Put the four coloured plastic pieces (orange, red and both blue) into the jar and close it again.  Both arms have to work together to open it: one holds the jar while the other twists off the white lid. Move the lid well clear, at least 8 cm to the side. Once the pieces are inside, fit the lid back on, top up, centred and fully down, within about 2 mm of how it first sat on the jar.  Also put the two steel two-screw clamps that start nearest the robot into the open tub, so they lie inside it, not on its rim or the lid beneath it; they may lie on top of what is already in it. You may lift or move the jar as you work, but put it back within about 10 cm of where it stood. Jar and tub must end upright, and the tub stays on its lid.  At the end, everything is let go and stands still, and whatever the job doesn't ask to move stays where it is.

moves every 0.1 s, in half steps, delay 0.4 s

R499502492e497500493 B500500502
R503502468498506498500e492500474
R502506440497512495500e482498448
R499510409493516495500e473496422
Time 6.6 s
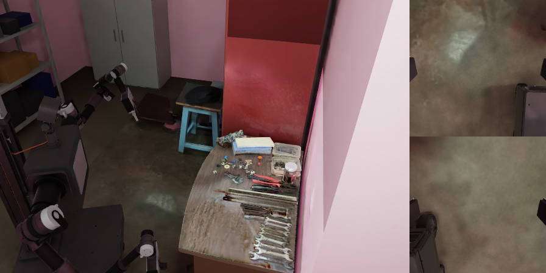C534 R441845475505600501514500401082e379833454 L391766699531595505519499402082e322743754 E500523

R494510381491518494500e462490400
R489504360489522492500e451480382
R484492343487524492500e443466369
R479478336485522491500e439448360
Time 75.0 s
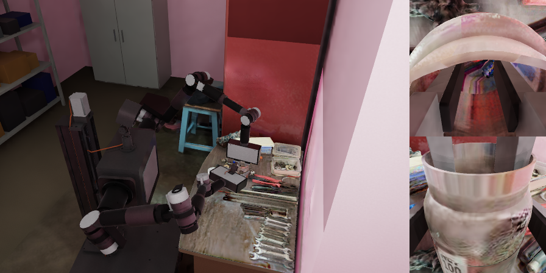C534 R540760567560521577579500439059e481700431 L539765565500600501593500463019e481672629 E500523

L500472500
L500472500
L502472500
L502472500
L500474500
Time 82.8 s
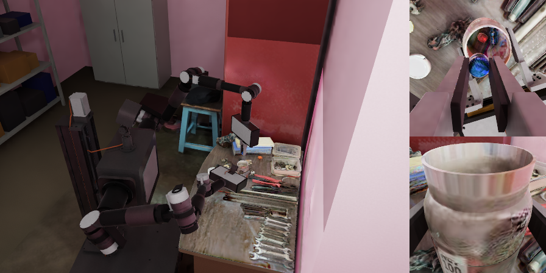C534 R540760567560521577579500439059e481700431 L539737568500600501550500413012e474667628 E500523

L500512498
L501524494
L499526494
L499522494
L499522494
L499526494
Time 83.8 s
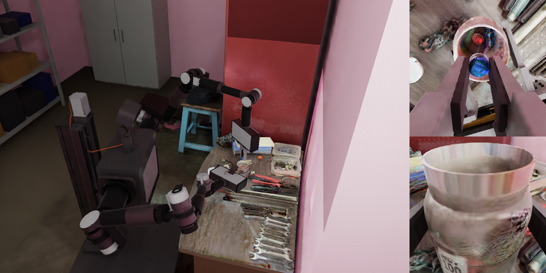C534 R540760567560521577579500439059e481700431 L540744566501600501550500413012e475668627 E500523

L500526500
L498526500
L498528500
L500528502
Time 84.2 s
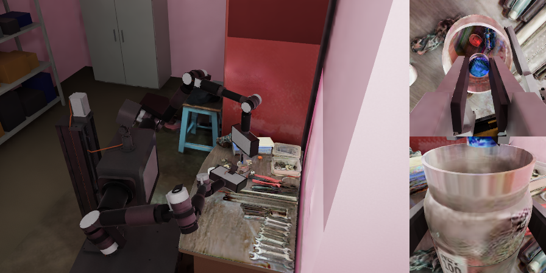C534 R540760567560521577579500439059e481700431 L540749565501600501550501413012e477669628 E500523

L500526502
L500528500
L498528500
L498528500e513508511
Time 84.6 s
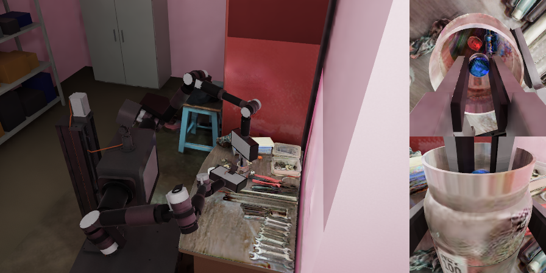C534 R540760567560521577579500439059e481700431 L539755565501600501550501413012e478670628 E500523

L500528500e513508511
L498516500498500502514
L498504500498500500505
L500500500500500500495
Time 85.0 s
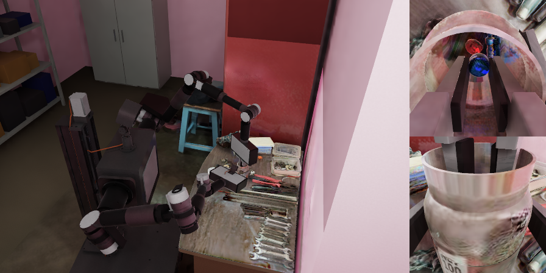C534 R540760567560521577579500439059e481700431 L539760565501600501550501413012e479671628 E500523

hold
hold
hold
hold
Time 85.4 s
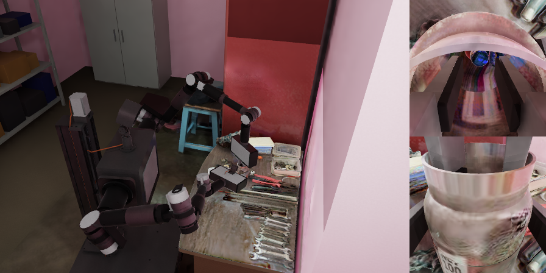C534 R541760567560521577579500439059e481700431 L539764565500600501550500413019e481672630 E500523

L500488500
L500476500
L502472500
L500476500
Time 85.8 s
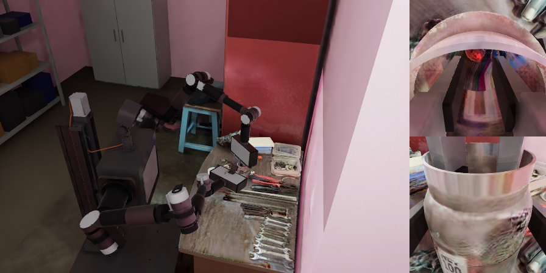C534 R541760567560521577579500439059e481700431 L539764565500600501550501413017e481672630 E500523

L500476500
L500472498
L502472498
L502476500
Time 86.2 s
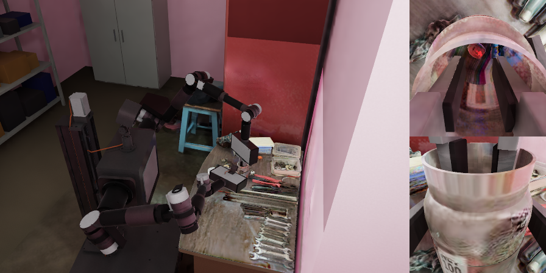C534 R541760567560521577579500439059e481700431 L540760565500600501551501414017e480671630 E500523

L500476500
L500472500
L500472500
L500476500
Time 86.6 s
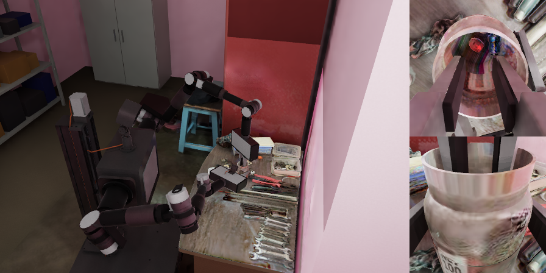C534 R541760567560521577579500439059e481700431 L540754565500600501551501414017e479671630 E500523

L502480502500488500512
L504484504500478500512
L505484506500478500500e501498506
L505482508500476500500e501498506
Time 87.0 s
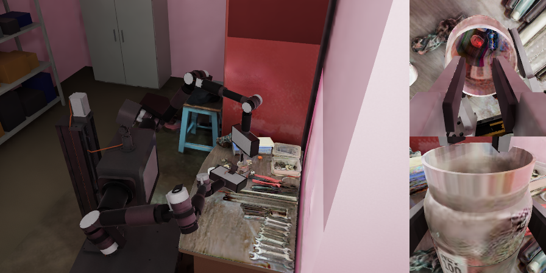C534 R541760567560521577579500439059e481700431 L540749566500600501551501414017e479670629 E500523

L505484506498476500500
L505484508500476498500
L503490506500486500500
L500496502
